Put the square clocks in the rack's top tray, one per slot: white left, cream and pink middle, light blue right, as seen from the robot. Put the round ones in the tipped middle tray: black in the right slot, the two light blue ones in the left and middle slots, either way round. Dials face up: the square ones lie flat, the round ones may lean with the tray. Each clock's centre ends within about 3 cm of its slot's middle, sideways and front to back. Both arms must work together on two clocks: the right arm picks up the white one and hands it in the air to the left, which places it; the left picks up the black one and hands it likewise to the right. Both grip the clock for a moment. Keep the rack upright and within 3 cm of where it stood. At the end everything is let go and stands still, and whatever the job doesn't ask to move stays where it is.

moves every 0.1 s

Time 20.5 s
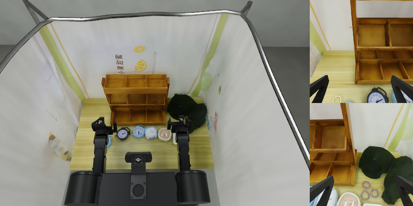C559 R543767388496537593600501504099e559777272 L430767384498537593600501502099e420777267

L507509499497504501500
R502502500 L514518499494508503500
R502502500 L527535498488514505500
R502502500 L535549497484520506500
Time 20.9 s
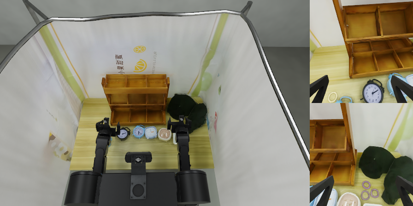C559 R543767388496537593600501504099e559777272 L438776383510547588599504487099e417777269

R501501500 L540557497482522507500
L538557499481522509500
L541557499481523508500
L539557498481523508500
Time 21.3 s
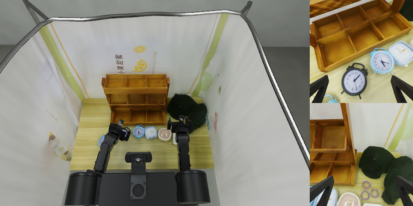C559 R543767388496537593600501504099e559777272 L457797382530569566588506454099e413775278

L536557497481521508500
L533555498482520508500
L524542498487514505500
L516530498491509503500
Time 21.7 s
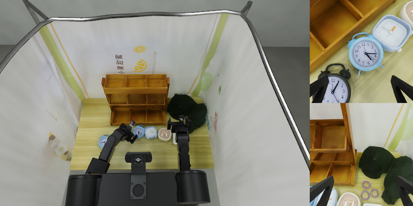C559 R543767388496537593600501504099e559777272 L468815381536583542574502433099e413773292

L510516497494505501500
L506507499497502500500
L503500501
L503500500
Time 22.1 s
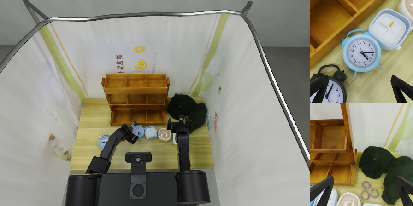C559 R543767388496537593600501504099e559777272 L469817381536585539572500431099e413773294

L503501500
L503500500
L502501500
hold
hold
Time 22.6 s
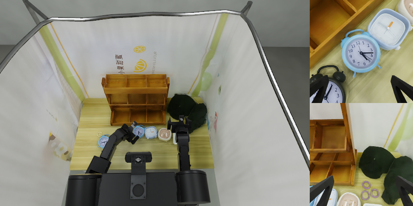C559 R543767388496537593600501504099e559777272 L469818381537585538572500431099e414773295

hold
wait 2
R502509496499500500500 L503507502500500500494
R503517492497501500500 L506514504500500500494
R505536484493502500500 L507521505
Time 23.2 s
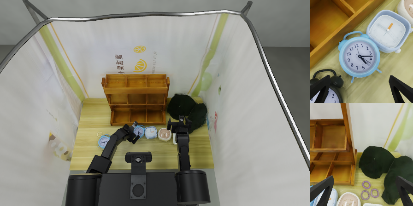C559 R543769387496538593600501504099e559777270 L472820382538584538572499430093e415772296

R508553477491502500500 L506525505
R511565473489503500500 L506524507
R512568472488503500500 L507522508
R511567471488503500500 L509515511
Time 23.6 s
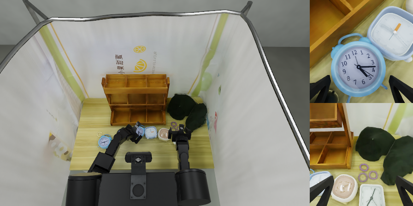C559 R546791379498547588600501501099e559776260 L476828385538584538572499430093e419772301

R512567470488503499500 L510511511
R511563472488503500500 L507506510
R511559473489503500500 L505505506
R509544479492502499500 L500504502
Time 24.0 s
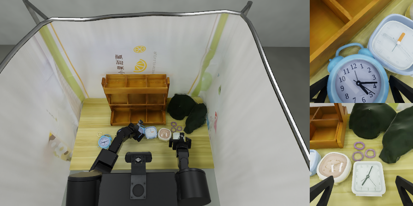C559 R550811371501557582600501498099e559775255 L479830389538584537572498430093e422771306

R506533483493501500500 L499503500
R504517490497501500500 L498502500
R503509494 L498502500
R503506495 L498501500
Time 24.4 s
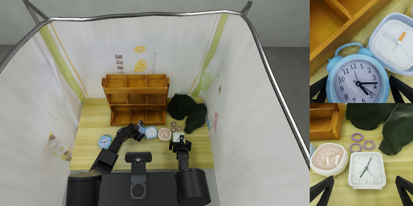C559 R550816369502560580600500498099e559775254 L479830389538585537572499430093e422771306

R503506495
R503505495 L499500500501500501460
R502505495 L499500500501500501460
R502504495 L500500499500500500460
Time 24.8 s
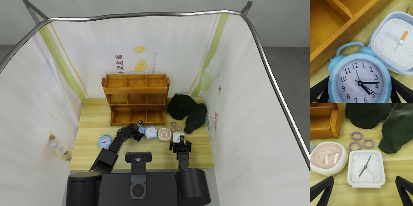C559 R551817368502560580600500497099e559775254 L478830389537585538572500431084e422771306

R501503497 L500501499500500500460
L500501499500500500460
L500490499
L500479500
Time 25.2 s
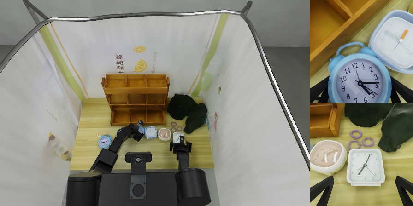C559 R551818367502561579600500497099e559775253 L478829389535586537572500430084e422771306

L502456504503499498490
L500441505504498497490
L501430513512496495490
L499426520519493494490
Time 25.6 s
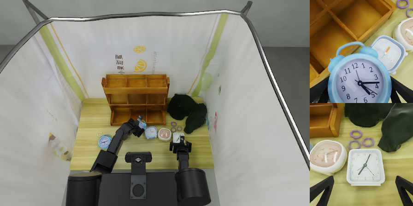C559 R551818367502561579600500497099e559775253 L479808392536581546575504433084e422772303

L497431523523491493490
L497437525526489493490
L496446529526488493490
L502450531526489492490
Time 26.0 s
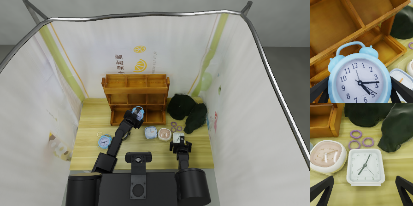C559 R551818367502561579600500497099e559775253 L477784404531555578585521452084e424773301

L501457537525489492490
L500463542524489492490
L497473547522489494490
L498480547520490494490
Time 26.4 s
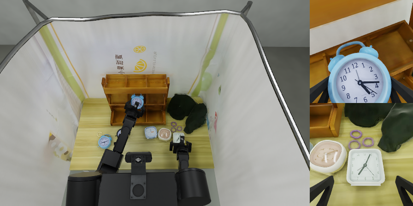C559 R551818367502561579600500497099e559775253 L477768421521517596593526475084e432772306

L498491535512492496490
L498499524506495498490e505490521
L498501512503497499490e497494512
L500502505
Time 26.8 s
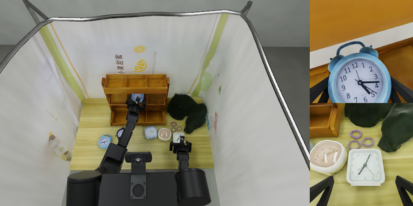C559 R551818367502561579600500497099e559775253 L477766429515507599596525484084e436770312

L496502502
L494500502
L494500502
L494500502
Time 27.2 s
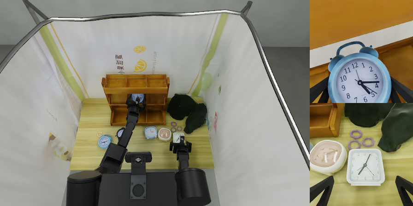C559 R551818367502561579600500497099e559775253 L477766429515508599596525484084e436770313

L495499501
L498498501
hold
hold
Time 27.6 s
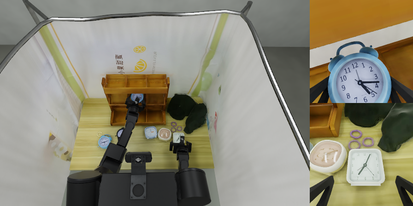C559 R551818367502561579600500497099e559775253 L476766429514508599596525484084e435770313

hold
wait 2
R501508505 L498505504
R502516510 L496510508501501500490
R502523512498499500500 L495516511499500501490
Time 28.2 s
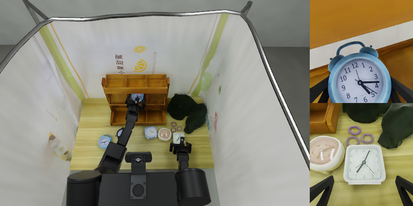C559 R552823367502562579600500497099e559775255 L476767431515506599596525484084e435769314

R500519519 L493520510496500501490
R499516519 L496520508494500500490e494494510
R499517516 L496517507494499500490e493494510
R498513513 L500512505495501502490
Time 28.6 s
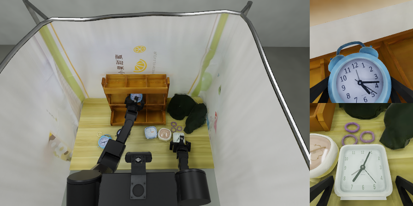C559 R553830372502562579600501496099e559776261 L474774434515513598596523482084e433767318

R497509512 L502509502496501501490
R496503510 L502505501
R496499508 L501503500
R496496507
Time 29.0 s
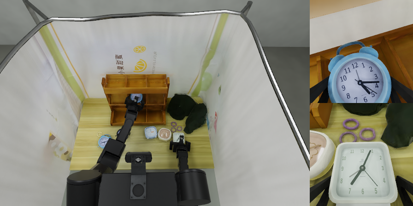C559 R553833373502562578600501496099e559777263 L474776434515516598596523482084e433766319

R496496507
R496496507
R496496507
R498496506501499499460 L501500500500500500514
R499498503501500499460 L501500500500500500510
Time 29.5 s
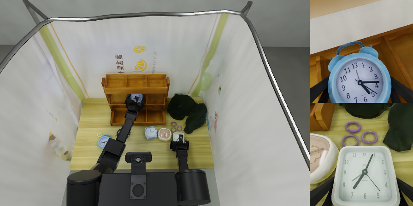C559 R552832375502562579600501497084e559777264 L474776434515516598596523481088e433766319

R500499501500500500460 L501500500500500500508
R499500501500500500460
R500499501501500500460
R500499500500500500460
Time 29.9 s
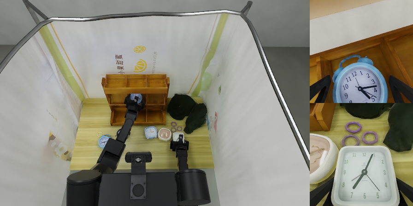C559 R552832375502561579600500498083e559777264 L474776435515516598596523481092e433767318

R500488500 L500497489
R500477501 L498493479
R498455502502498500490 L496486462501502501500
R496438502503497499490 L493487450499504502500
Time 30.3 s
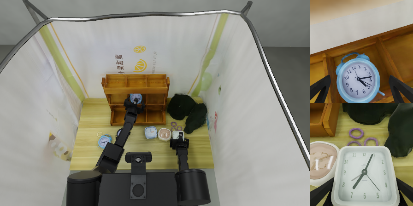C559 R550822375501564577600500499083e560776263 L474773425517518597595523479092e429769312

R489442505506489498490 L497490455499510505508
R479455509507481498490 L503491467498516507508
R471473509505475496490 L505496475495521509505e455489501
R465480511505472496490 L504499477495524512500e453483508
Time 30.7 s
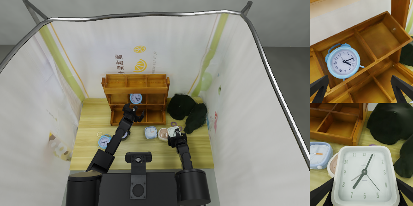C559 R540809377480560577596496529083e569774265 L478774411540530587583529452099e415769306

R462480516505470497490 L503501479495526514500
R464481517505471496490 L505500480494525512500
R467485516505471495490 L506501480494525513500
R466488513504471496490 L506503480494525512500
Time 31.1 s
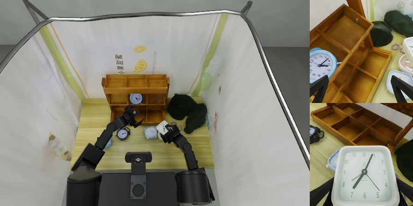C559 R523800383450556566573487567083e579770281 L482775401564546561551534421099e401760313

R466489514503472496490 L504505481493524512500
R466488515503472496490 L502510482492524514500
R465487515503471496490 L502511484493523513500
R467488516504472496490 L502509485493521512500
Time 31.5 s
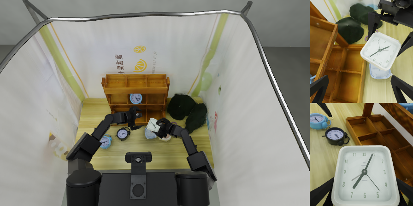C559 R506794387428556541536479591083e582763304 L486777391572563529512530405099e397750324

R471490516504474495490 L500508490494514509500
R471493514502475495490 L499507495496509506500
R477495511501482497490 L499506498498504503500
R481496509501489499490 L500503500
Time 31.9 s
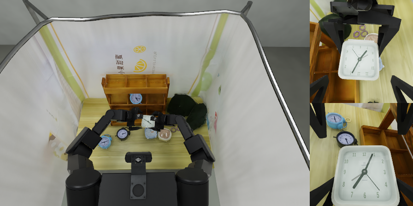C559 R497790392421558520505473596083e579753323 L486780389569570518498527404099e398745330

R489501501500494499490
R496503499
R497500499
R496499499
R496499499
R496499499
R496499499
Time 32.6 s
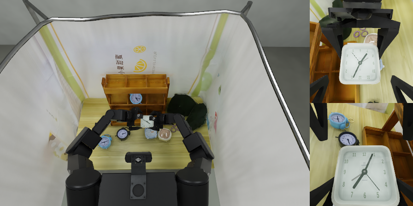C559 R495791392421559518501473596083e578752326 L486780389569570518498527404099e398745330

R497499499
hold
hold
hold
L504506502
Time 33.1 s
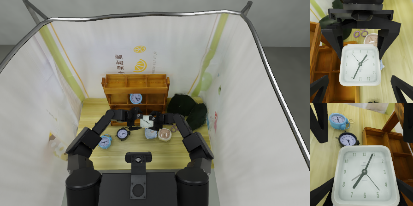C559 R495791392421559517501473596083e578752326 L486779389570569518498527404099e398745330

L507512504
L509519505
L511520503
L509520503
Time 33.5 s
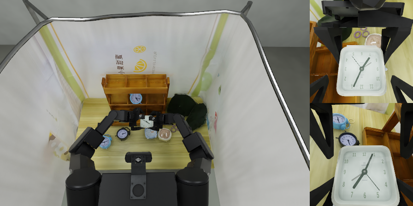C559 R495791392421559517501473596083e578752326 L489785391570569518499527404099e401746331

L508520504
L506516503
L505513502
L503507501
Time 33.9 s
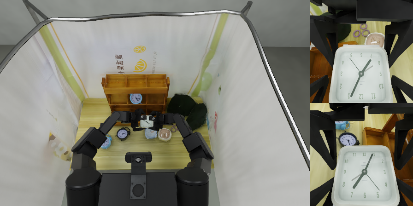C559 R495791392421559517501473596083e578752326 L491790392570569518499526404099e404747332

L501505500
L501503500
L501502500
L501503500
L501503500
L501503500500500501460
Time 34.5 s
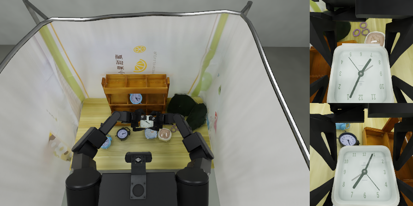C559 R495791392421559517501473596083e578752326 L491790392569570518499526403092e404747332

L501501499500500500460
L501500500500500500460
L500499501500500500460
L501499500500500500460
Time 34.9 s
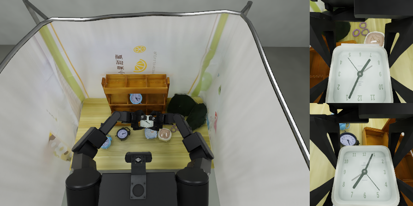C559 R495791392421559517501473596083e578752326 L491791392569570518498526403083e404747332

L501500500500500500460
hold
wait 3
R500500500500500500518
R500500500500500500518
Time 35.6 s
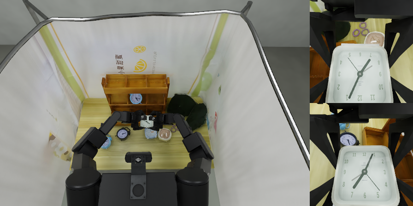C559 R495791392421559517501473596090e578752326 L492791392570570517498526403083e404747332

R500500500500500500516
L498500500
L497501500
L497501500
L497501501
L497500501
hold
R506492498
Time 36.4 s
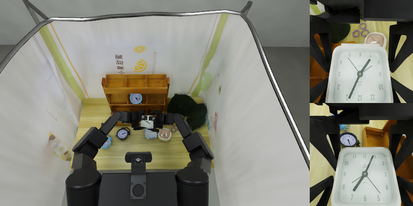C559 R495791391421559517501474596099e578752326 L492791391570570517498526403083e405747332

R511484496
R520473494501501501500
R531472492500502499500
R538495492498505497500
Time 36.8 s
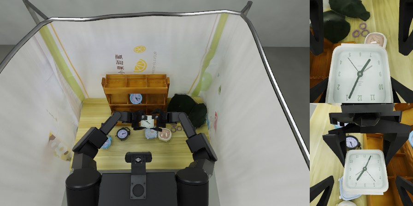C559 R501782389421559517502475597099e583752323 L492791391570570517498526403083e404747332

R536515492496507496500
R539538488491509494500 L495491500502496498490
R545548488489511493500 L492481501503493497490
R552554490488513492500 L486460498505488492490
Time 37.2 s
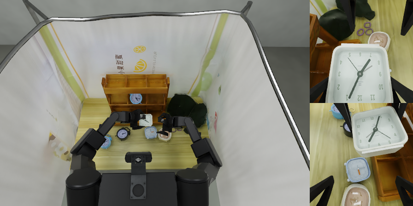C559 R514794386427566519511484598099e588753316 L488786393568568526508528404083e401748328

R555557489487513491500 L484445500509483490490
R553555490488512491500 L481434498511481488490
R549550491489512492500 L482431496511481488490
R539538492491509494500 L481430498511480488490
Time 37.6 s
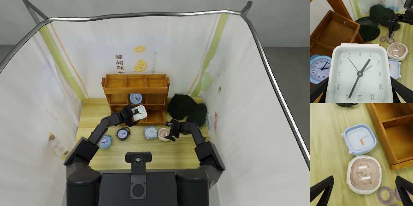C559 R530813383437576519525496597099e591753312 L478764395563555555541537417083e394754316

R530528492493506495500 L480430500510479488490
R519515496497504496500 L477433505507477488490
R513508497499502497500 L477436510505476488490
R510504496 L480443516501476487490
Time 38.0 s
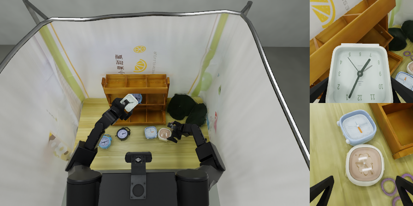C559 R533817383440578519528499596099e591753311 L464741400543544579574533441083e396757313

R510504497 L482450520499476488490
R510503497 L479456529497476490490
R510504497 L479460533495477489490
R507503498 L479473538491477490490
